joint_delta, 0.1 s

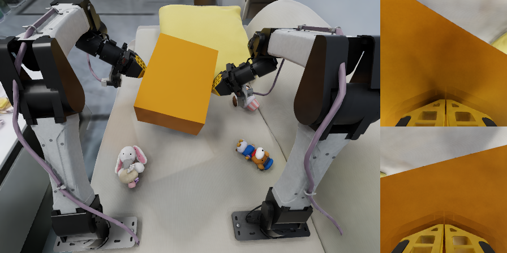R joints -2 112 89 -62 -52 102, 388 -108 150, 7 79 -61, -98 16 8, 0. L joints 2 131 126 -91 53 -93, 434 117 188, -1 -80 -61, 99 9 -14, 0. Camera -52 -1 559, 58 -4 -82, -5 -100 1

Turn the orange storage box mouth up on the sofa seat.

R501456504511458317500 L504466441546527714500
